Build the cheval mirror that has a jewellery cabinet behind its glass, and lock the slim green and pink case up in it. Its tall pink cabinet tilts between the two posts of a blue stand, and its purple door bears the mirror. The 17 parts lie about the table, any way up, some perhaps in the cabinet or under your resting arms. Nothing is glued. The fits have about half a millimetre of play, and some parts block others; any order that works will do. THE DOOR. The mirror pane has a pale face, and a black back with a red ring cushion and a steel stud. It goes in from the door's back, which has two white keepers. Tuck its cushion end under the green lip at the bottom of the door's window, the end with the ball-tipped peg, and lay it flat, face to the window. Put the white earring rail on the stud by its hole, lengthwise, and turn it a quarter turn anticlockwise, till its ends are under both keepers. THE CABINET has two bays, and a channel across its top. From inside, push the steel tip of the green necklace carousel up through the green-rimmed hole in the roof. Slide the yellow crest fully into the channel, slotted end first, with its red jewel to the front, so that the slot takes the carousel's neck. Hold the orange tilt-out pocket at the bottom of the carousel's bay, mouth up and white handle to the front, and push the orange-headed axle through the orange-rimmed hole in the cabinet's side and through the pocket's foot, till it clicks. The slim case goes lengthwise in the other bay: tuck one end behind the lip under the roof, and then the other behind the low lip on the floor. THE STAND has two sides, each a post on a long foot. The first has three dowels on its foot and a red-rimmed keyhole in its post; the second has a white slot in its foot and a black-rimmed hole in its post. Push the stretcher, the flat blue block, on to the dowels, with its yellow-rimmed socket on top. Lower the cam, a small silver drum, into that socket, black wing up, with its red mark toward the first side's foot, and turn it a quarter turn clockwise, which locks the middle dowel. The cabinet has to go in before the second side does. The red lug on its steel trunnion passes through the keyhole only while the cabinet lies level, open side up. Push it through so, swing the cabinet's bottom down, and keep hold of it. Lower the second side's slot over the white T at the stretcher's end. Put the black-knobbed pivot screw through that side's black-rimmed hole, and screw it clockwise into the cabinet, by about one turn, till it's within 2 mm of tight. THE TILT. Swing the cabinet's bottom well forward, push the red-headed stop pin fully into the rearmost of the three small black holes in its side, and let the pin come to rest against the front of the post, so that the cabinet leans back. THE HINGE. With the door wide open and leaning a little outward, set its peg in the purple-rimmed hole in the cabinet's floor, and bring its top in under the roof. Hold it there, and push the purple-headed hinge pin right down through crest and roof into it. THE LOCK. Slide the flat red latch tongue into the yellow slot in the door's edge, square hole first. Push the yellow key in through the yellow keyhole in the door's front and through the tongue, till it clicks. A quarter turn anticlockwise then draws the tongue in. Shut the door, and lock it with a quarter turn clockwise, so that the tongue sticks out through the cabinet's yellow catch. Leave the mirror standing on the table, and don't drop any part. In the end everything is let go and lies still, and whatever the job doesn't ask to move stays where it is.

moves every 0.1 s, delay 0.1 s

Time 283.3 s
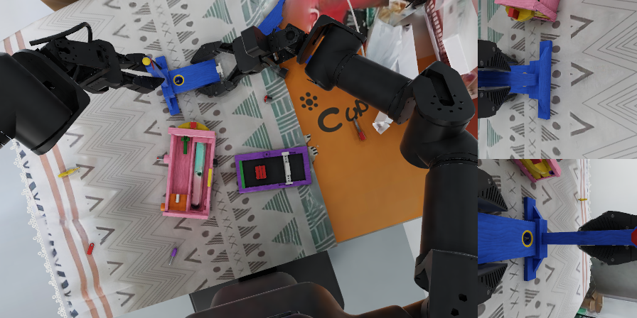C588 R472703303413542476474501596071e580634262 L455679300549586513473501596020e397585220

R498498501 L502500500
R498498501 L502500500
R498498501 L502500500
R506494503 L502500500
R513490504 L502500500
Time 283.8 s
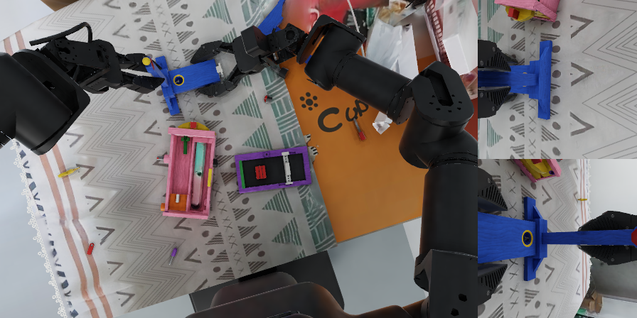C588 R473703303413542475473501596072e580634262 L455679300549586513473501596020e397585220

R511491505 L502500500
R508489505 L502500500
R507488505 L502500500
R509488507 L502500500
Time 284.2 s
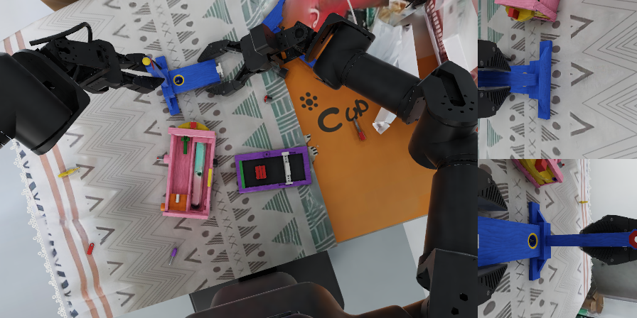C588 R478702304413543475474502596072e584633262 L455679300549586513473501596020e397585220

R506489505 L502500500
R504489505 L502500500
R503489504 L502500500
R503489504 L502500500
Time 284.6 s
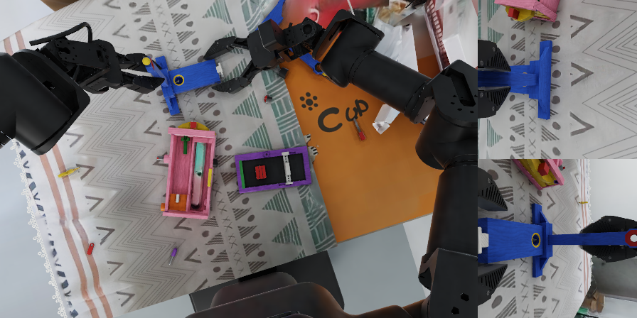C588 R481700305413543476474502597072e586632262 L455679300549586513473501596020e397585220

R504490504 L502500500
R503490505 L502500500
R501491504 L502500500
R498492503 L502500500
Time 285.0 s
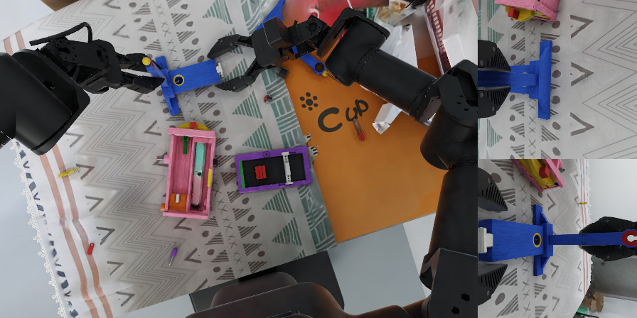C588 R483699306413543476474502597072e587631262 L455679300549586513473501596020e397585220

R497493502 L502500500
R497493502 L502500500
R497493502 L502500500
R497493502 L502500500
R498495502 L502500500
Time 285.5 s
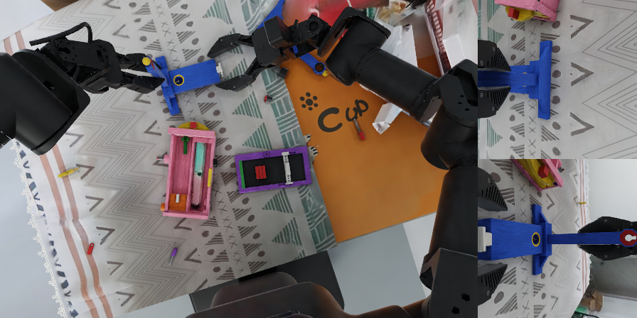C588 R483698306413542476474501597072e587631262 L455679300549586513473501596020e397585220

R499497501 L502500500
L502500500
L502500500
L502500500
L502500500
L502500500
L502500500
L502500500
L502500500
R518489495502503498500 L502500500
R536478489504506496500 L502500500
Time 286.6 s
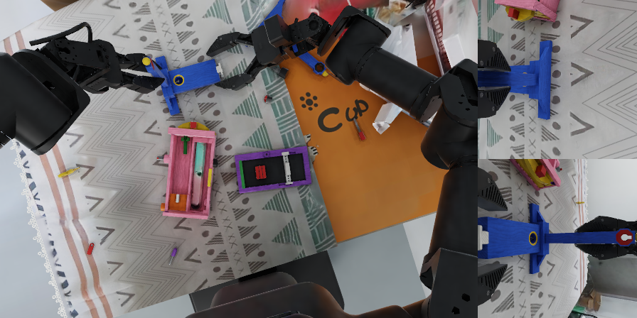C588 R484696306412542478476500597072e592628260 L455679300549586513473501596020e397585220

R544482487503507495460 L502500500
R538489485501507496460 L502500500
R534494485501506496468 L502500500
R535497485501507497485 L502500500
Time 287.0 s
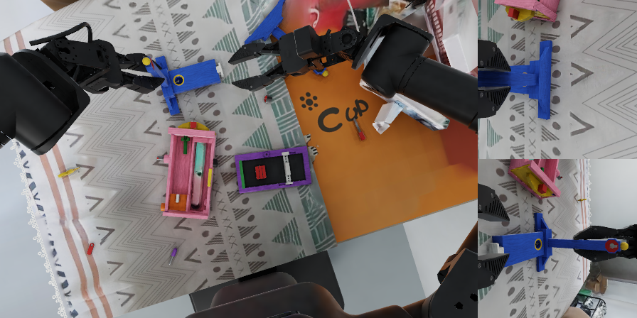C588 R500689302413547489486497599035e610618253 L455679300549586513473501596020e397585220

R535498484500508498494 L502500500
R535500483499508497500 L502500500
R534501483499509498500 L502500500
R534503483498510499500 L502500500
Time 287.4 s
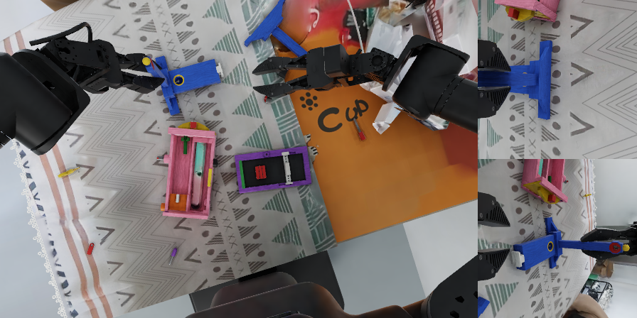C588 R513687297413549501499496600030e621610245 L455679300549586513473501596020e397585220

R532506483498509499500 L502500500
R521504488498506499500 L502500500
R517506489498505499500 L502500500
R516507491499506500500 L502500500
